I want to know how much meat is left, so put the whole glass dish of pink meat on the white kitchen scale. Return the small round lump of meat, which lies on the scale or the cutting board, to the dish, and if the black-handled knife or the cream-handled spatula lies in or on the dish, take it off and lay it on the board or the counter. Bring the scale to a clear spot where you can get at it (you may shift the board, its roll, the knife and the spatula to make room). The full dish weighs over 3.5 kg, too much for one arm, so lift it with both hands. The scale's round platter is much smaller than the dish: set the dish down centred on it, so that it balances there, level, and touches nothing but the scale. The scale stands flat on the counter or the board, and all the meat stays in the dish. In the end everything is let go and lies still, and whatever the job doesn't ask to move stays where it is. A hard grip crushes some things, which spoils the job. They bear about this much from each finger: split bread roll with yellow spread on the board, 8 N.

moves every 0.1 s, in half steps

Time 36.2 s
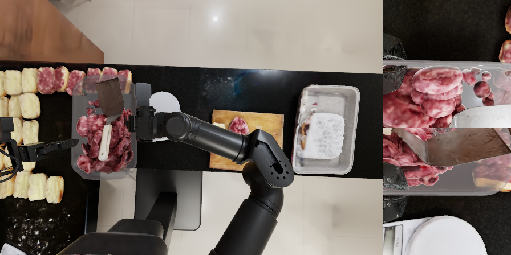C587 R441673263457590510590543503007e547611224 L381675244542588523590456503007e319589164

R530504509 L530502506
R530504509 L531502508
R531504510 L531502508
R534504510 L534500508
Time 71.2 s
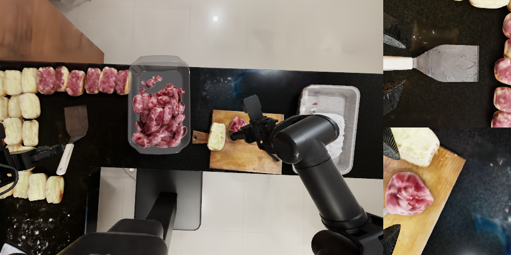C587 R552683259492598516593501538095e580590185 L364667239497597524599500514051e320590160

R510502490e503498491
hold
hold
hold
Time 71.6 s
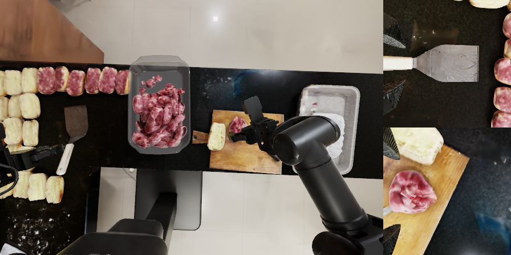C587 R553683257494599516592500538095e580590184 L364667239497597524599500514051e320590160

hold
R499510501
R500518503500498500500
R499522501
R499522501
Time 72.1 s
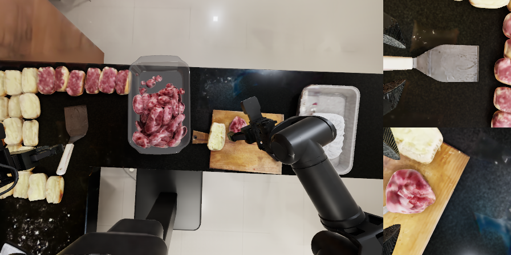C587 R553685258493598516592500539095e580591184 L364667239497597524599500514051e320590160

R497520503500498500500
R499518501
R499516501
R499516501
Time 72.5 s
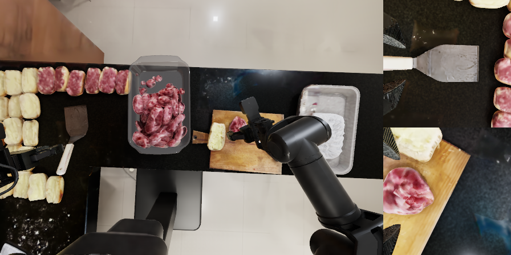C587 R553689259493598516592500540095e580592185 L364667239497597524599500514051e320590160

R499514501
R497514500
R499512501
R500512500
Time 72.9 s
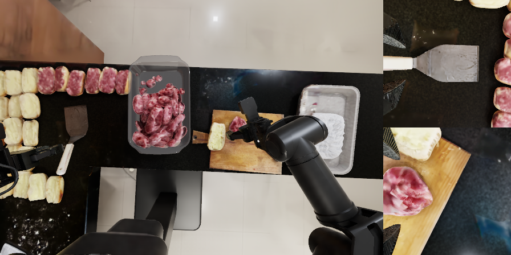C587 R553691259493598516592500540095e580592186 L364667239497597524599500514051e320590160

R500510500
R499510499
R499508501
R499508501
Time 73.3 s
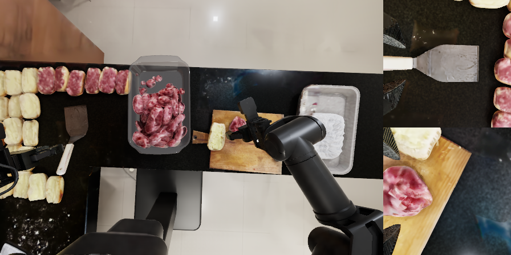C587 R553692259493598516592500540095e580593186 L364667239497597524599500514051e320590160

R499508501
R500508500
R500508500
R500508500
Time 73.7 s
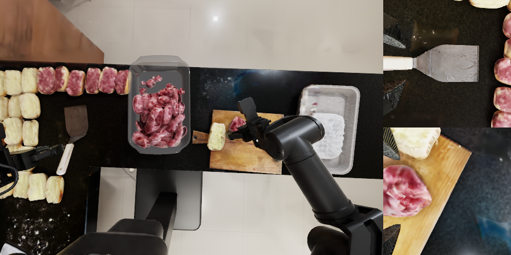C587 R553693259493598516592500540095e580593186 L364667239497597524599500514051e320590160

R500508500
R499508501
R497508500
R497508500
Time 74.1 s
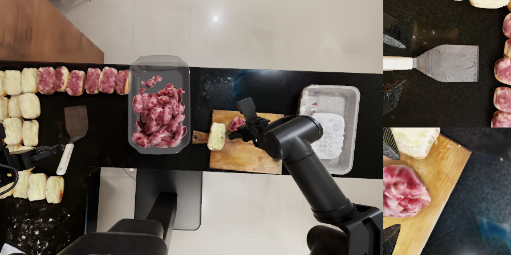C587 R552694260493598516592500540095e579594187 L364667239497597524599500514051e320590160

R500508500
R500506500
hold
hold
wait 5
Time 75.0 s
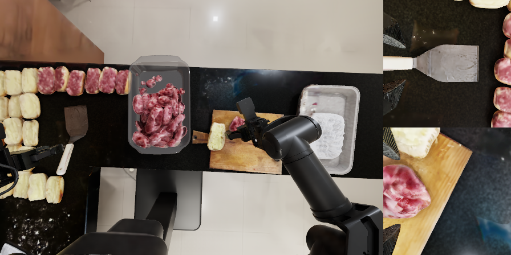C587 R552695260493598516592500540095e579594187 L364667239497597524599500514051e320590160

R500500500500498500460
R500500500500498500460
R500500500500500500460
R500500500500500500460
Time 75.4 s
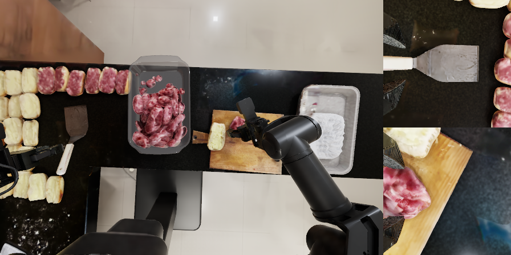C587 R552695259493598516592500540068e579594187 L364667239497597524599500514051e320590160

R500500500500500500460
R500500500500500500460
R500500500500500500460
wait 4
R500492500
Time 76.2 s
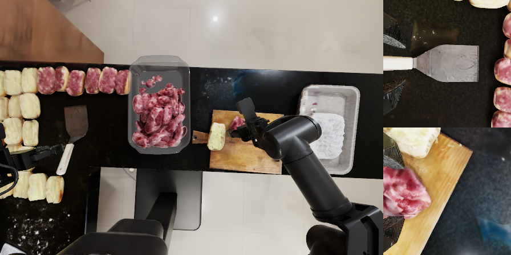C587 R552695259493598516592500540067e579594187 L364667239497597524599500514051e320590160

R500484500
R500474503
R502466504
R502464504
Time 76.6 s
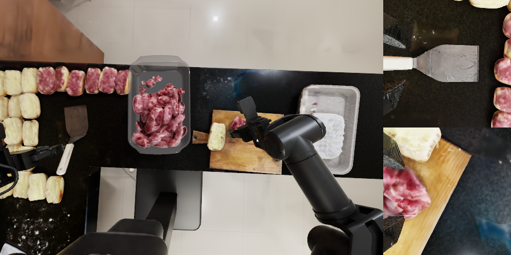C587 R552691259493599515591500540067e580593187 L364667239497597524599500514051e320590160

R503464506
R503466506
R502466504
R503466503
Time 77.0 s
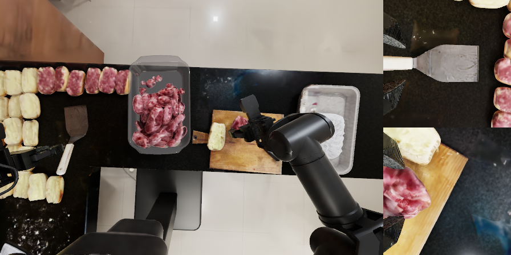C587 R552685259493599515592500540067e580591186 L364667239497597524599500514051e320590160

R503464503
R502464504
R502466504
R502474504
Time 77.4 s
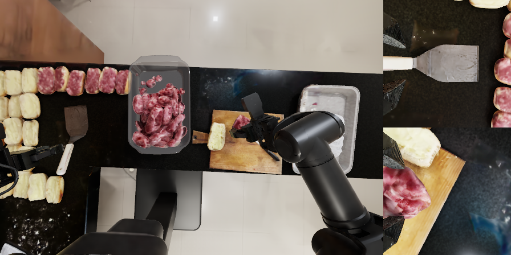C587 R552679259493599515592500540067e580590186 L364667239497597524599500514051e320590160

R503486503
R501494501
R501496501
R501496501
R501496501
R501496501
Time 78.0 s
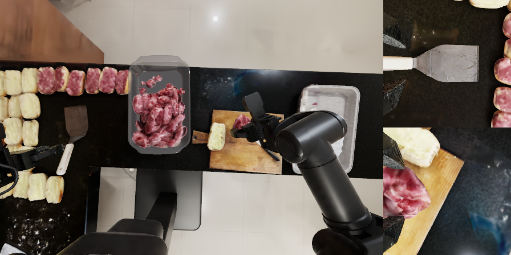C587 R552678259493599516592500540067e580589186 L364667239497597524599500514051e320590160

hold
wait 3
R496498507e499500504
R484498532504500501490e494504521
R465496566510502501490e486510541
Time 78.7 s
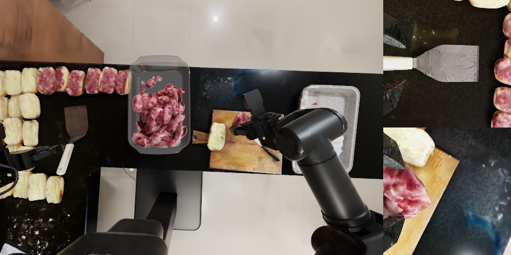C587 R551677264493598518592499539067e579590189 L364667239497597524599500514051e320590160

R442492596516504501490e475514564
R423490617517504502490e463518580
R405486627516506504490e450522593
R386480632517510505490e435524601
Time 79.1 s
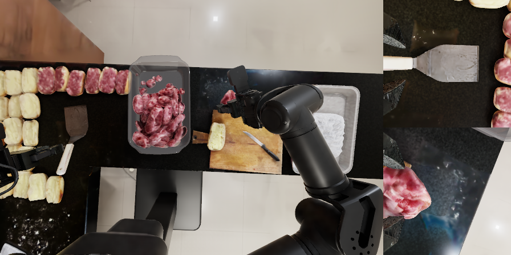C587 R536674288494595531594495533067e571593205 L364667239497597524599500514051e320590160

R369480630516514507490e422524600
R359480617510516507490e409524599
R353480600507516507490e398522593
R349482581504518507490e392520582
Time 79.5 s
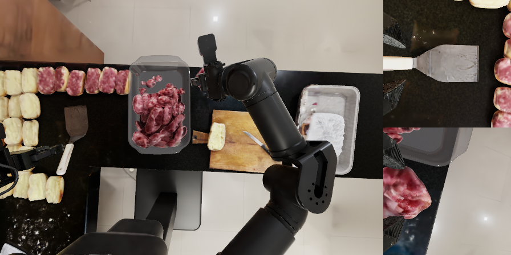C587 R510669311495592539598497520067e553597223 L364667239497597524599500514051e320590160

R353488556497518506490e389518571
R360494535493518504490e387516558
R369496516490516505490e394514545
R385500499489514503490e405510534
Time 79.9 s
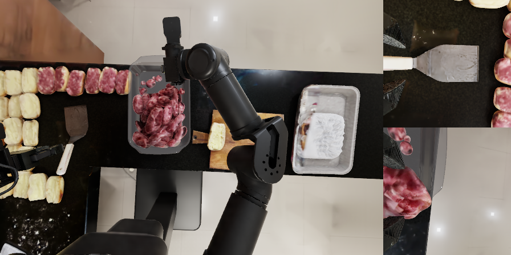C587 R485667317498594535600500506067e533600234 L364667239497597524599500514051e320590160

R406502491489510500490e420508523
R429504488490506499490e438504516
R454502490493504502490e463504507
R482502496e487502502
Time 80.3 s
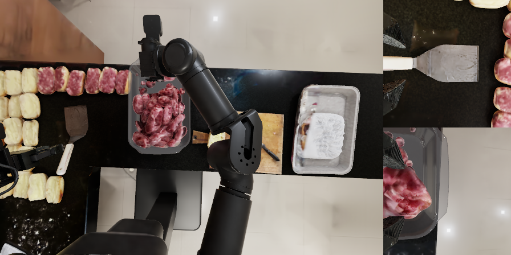C587 R473667316500596529600500502067e522601237 L364667239497597524599500514051e320590160

R496502499
hold
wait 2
R500514500
R501526501
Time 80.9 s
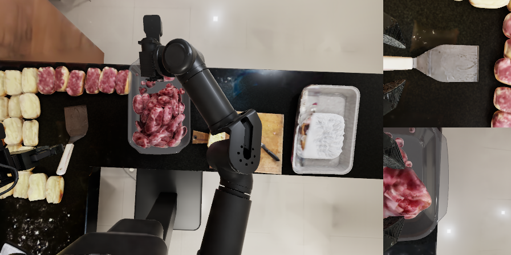C587 R473668316499596529600500502067e521601237 L364667239497597524599500514051e320590160

R503532500
R504532498
R503530497
R503528497
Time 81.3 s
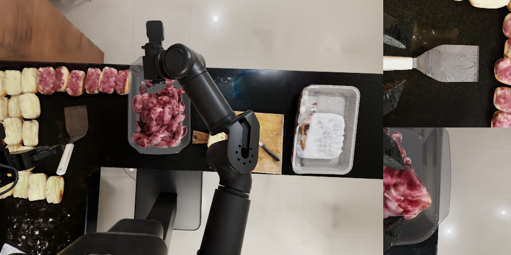C587 R473673316499596529600500502067e521603237 L364667239497597524599500514051e320590160

R503526500e506498500
R503524500e506496500
R510516504
R507514504
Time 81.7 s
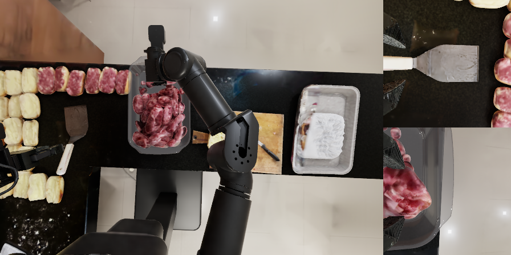C587 R474678316499596529600500502067e521603237 L364667239497597524599500514051e320590160

R504514501
R501514499
R501516499
R500514500
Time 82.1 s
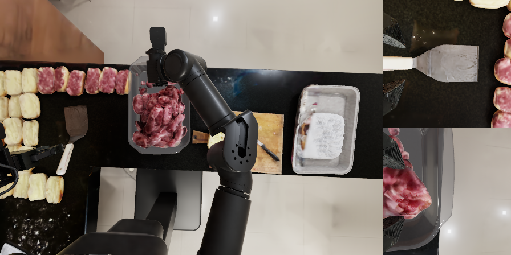C587 R474680316499596529600500502067e521604236 L364667239497597524599500514051e320590160

R500512500
R499512499
R499510499
R499510499
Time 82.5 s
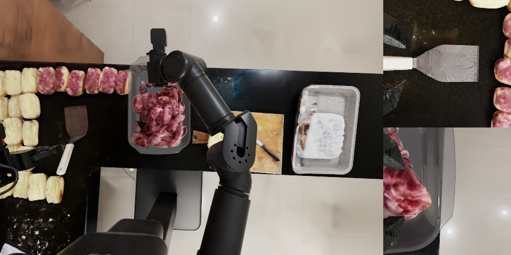C587 R474682316499596529600500502067e521604236 L364667239497597524599500514051e320590160

R499510499
R500510500
R500508500
R500506500
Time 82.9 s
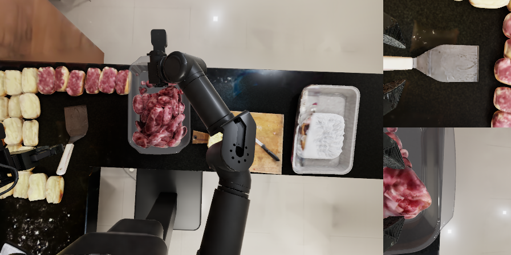C587 R474683316499596529600500501067e521605236 L364667239497597524599500514051e320590160

R499508499
R499508499
R499508499
R500508500
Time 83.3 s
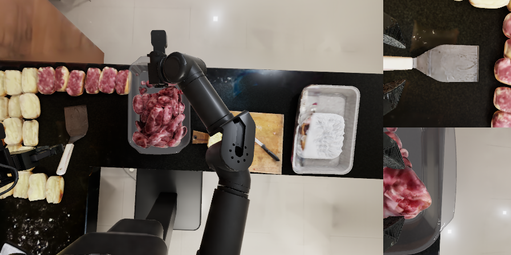C587 R474684316499596529600500502067e520605236 L364667239497597524599500514051e320590160

R501508499e504494501
R501508499e504494501
R504504501
R501504501
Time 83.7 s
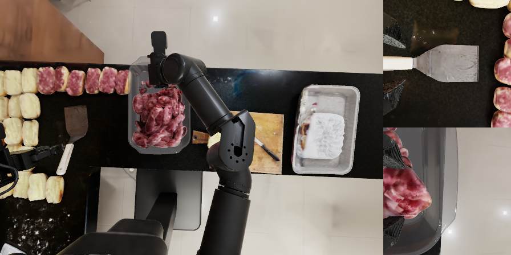C587 R474685316499596529600501502067e521604236 L364667239497597524599500514051e320590160

hold
hold
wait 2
R501502501501500499529
R500502500501500499528
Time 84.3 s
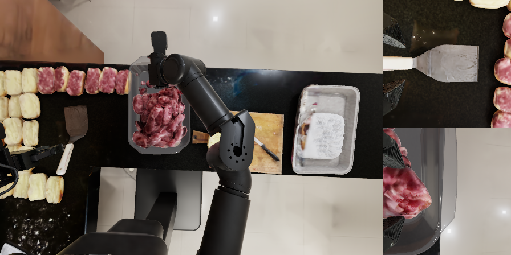C587 R474685316500596529600500501075e521604236 L364667239497597524599500514051e320590160

R499500499500500500526
R501500499500500500513
hold
hold
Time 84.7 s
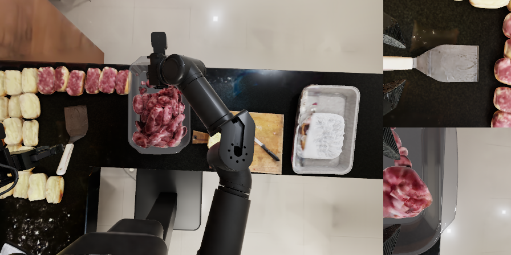C587 R474685316500596529600500502095e521605236 L364667239497597524599500514051e320590160

hold
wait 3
R500488500
R500476497
R500468500
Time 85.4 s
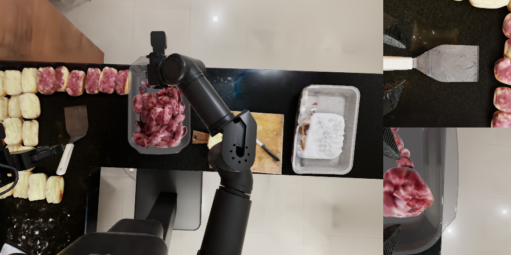C587 R474684315500596529600500501095e522604236 L364667239497597524599500514051e320590160

R500474500
R500474500
R500472497
R499468499
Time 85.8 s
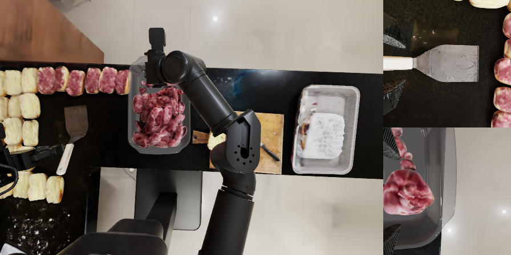C587 R474678315500596529600500501095e523603236 L364667239497597524599500514051e320590160

R500468497
R500466497
R501468499
R501468499
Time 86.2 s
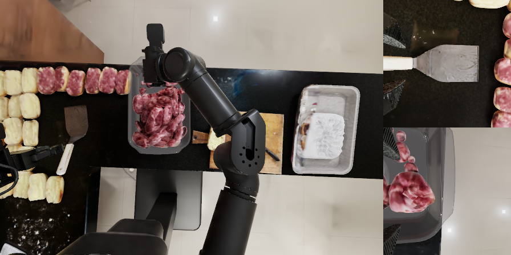C587 R474672314500596529600500501095e525601236 L364667239497597524599500514051e320590160

R501468496
R501468496
R503468494e516472501
R504468496e516470501
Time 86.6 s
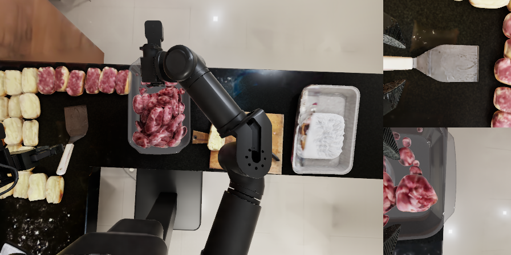C587 R474667312499596529600501501095e528598236 L364667239497597524599500514051e320590160

R508466500
R506468497
R501480499
R500490503
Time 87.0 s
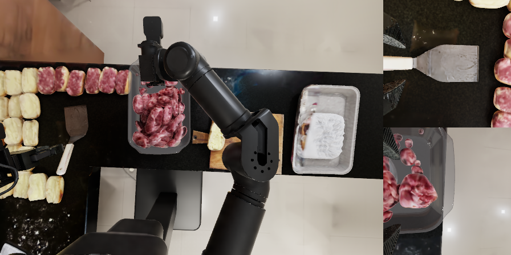C587 R475662311500596529600500502095e529595236 L364667239497597524599500514051e320590160

R501498501
hold
hold
hold
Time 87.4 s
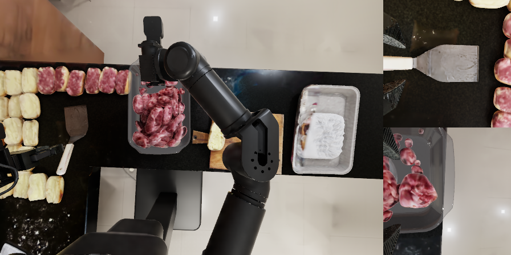C587 R475662311500596529600500502095e530595236 L364667239497597524599500514051e320590160

hold
hold
hold
hold
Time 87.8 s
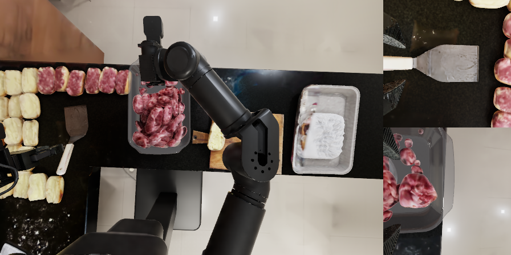C587 R475662311500596529600500502095e530595236 L364667239497597524599500514051e320590160

hold
hold
hold
hold
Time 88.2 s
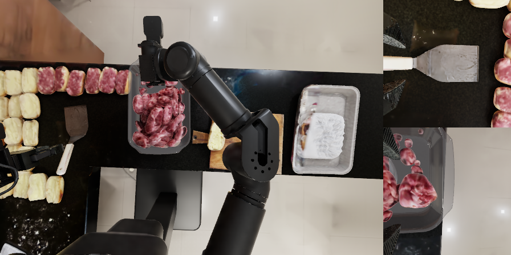C587 R475662311500596529600500502095e530595236 L364667239497597524599500514051e320590160

done
